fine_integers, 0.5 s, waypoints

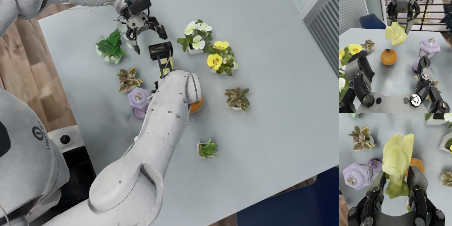R 493 93 211, 8 47 -88, 98 -17 0, 42. L 489 224 218, 14 -99 -4, -99 -14 -1, 94. Camera 348 -233 1191, 10 22 -97, 91 -41 0
49271,9301,21086,-21258,-17850,-5332,4187,48933,22432,21832,13459,-11736,12963,9370

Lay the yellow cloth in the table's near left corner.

49251,9319,21076,-21251,-17851,-5329,0,50002,13527,22333,13460,-11747,12970,9500
